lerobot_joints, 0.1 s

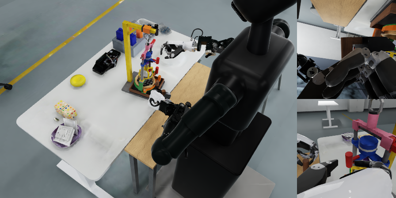R joints 25 -21 43 105 -82 -21 -31, 428 -39 262, 24 95 -21, 97 -24 0, 29, tips -15 119 192, -16 175 200, -26 128 150, -48 134 143, -69 139 137. L joints -21 40 -21 -118 75 35 34, 317 87 164, 19 -95 -24, 95 24 -20, 19, tips 57 136 191, 60 178 201, 60 135 146, 80 139 136, 101 145 128. Camera -145 775 1143, 40 -48 -78, -77 -64 0
{"right_j1.pos": 25.2, "right_j2.pos": -20.7, "right_j3.pos": 42.6, "right_j4.pos": 104.5, "right_j5.pos": -82.4, "right_j6.pos": -21.3, "right_j7.pos": -31.0, "right_grip.pos": 30, "right_thumb_x.pos": -14.8, "right_thumb_y.pos": 119.1, "right_thumb_z.pos": 191.9, "right_index_x.pos": -15.9, "right_index_y.pos": 175.0, "right_index_z.pos": 200.4, "right_middle_x.pos": -26.3, "right_middle_y.pos": 127.5, "right_middle_z.pos": 149.7, "right_ring_x.pos": -47.7, "right_ring_y.pos": 133.9, "right_ring_z.pos": 143.5, "right_little_x.pos": -68.8, "right_little_y.pos": 139.3, "right_little_z.pos": 137.3, "left_j1.pos": -21.0, "left_j2.pos": 40.1, "left_j3.pos": -21.0, "left_j4.pos": -118.4, "left_j5.pos": 75.4, "left_j6.pos": 35.4, "left_j7.pos": 34.0, "left_grip.pos": 20, "left_thumb_x.pos": 57.3, "left_thumb_y.pos": 136.1, "left_thumb_z.pos": 190.5, "left_index_x.pos": 60.1, "left_index_y.pos": 178.0, "left_index_z.pos": 200.5, "left_middle_x.pos": 59.8, "left_middle_y.pos": 135.4, "left_middle_z.pos": 146.1, "left_ring_x.pos": 79.7, "left_ring_y.pos": 139.3, "left_ring_z.pos": 136.2, "left_little_x.pos": 100.6, "left_little_y.pos": 144.6, "left_little_z.pos": 128.3}

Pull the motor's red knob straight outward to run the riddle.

{"right_j1.pos": 24.4, "right_j2.pos": -22.0, "right_j3.pos": 43.1, "right_j4.pos": 105.5, "right_j5.pos": -81.8, "right_j6.pos": -21.1, "right_j7.pos": -30.5, "right_grip.pos": 37, "right_thumb_x.pos": -14.8, "right_thumb_y.pos": 119.7, "right_thumb_z.pos": 191.8, "right_index_x.pos": -16.0, "right_index_y.pos": 174.3, "right_index_z.pos": 200.4, "right_middle_x.pos": -26.3, "right_middle_y.pos": 127.5, "right_middle_z.pos": 149.7, "right_ring_x.pos": -47.7, "right_ring_y.pos": 133.9, "right_ring_z.pos": 143.5, "right_little_x.pos": -68.8, "right_little_y.pos": 139.3, "right_little_z.pos": 137.3, "left_j1.pos": -21.0, "left_j2.pos": 40.1, "left_j3.pos": -21.0, "left_j4.pos": -118.4, "left_j5.pos": 75.4, "left_j6.pos": 35.4, "left_j7.pos": 34.0, "left_grip.pos": 0, "left_thumb_x.pos": 57.3, "left_thumb_y.pos": 135.5, "left_thumb_z.pos": 190.7, "left_index_x.pos": 60.1, "left_index_y.pos": 177.1, "left_index_z.pos": 200.3, "left_middle_x.pos": 59.8, "left_middle_y.pos": 135.4, "left_middle_z.pos": 146.1, "left_ring_x.pos": 79.7, "left_ring_y.pos": 139.3, "left_ring_z.pos": 136.2, "left_little_x.pos": 100.6, "left_little_y.pos": 144.6, "left_little_z.pos": 128.3}
